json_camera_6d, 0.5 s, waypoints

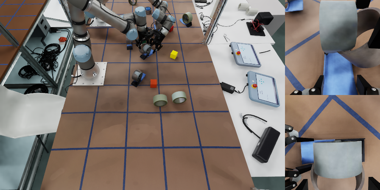R 12 -426 1300, 8 52 85, -73 61 -30, 88. L 79 -405 1363, -54 78 31, -70 -62 36, 54. Camera 989, -1 -50 -86
{"right": {"position": [0.012, -0.426, 1.300], "rotation": [0.674, 0.601, -0.429, -0.734, 0.610, -0.299], "gripper": 0.088}, "left": {"position": [0.079, -0.405, 1.363], "rotation": [-0.474, 0.016, -0.880, -0.696, -0.620, 0.363], "gripper": 0.054}}

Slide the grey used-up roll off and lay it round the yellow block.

{"right": {"position": [0.014, -0.414, 1.319], "rotation": [0.674, 0.601, -0.430, -0.734, 0.609, -0.300], "gripper": 0.088}, "left": {"position": [0.079, -0.405, 1.363], "rotation": [-0.474, 0.017, -0.881, -0.696, -0.620, 0.362], "gripper": 0.013}}
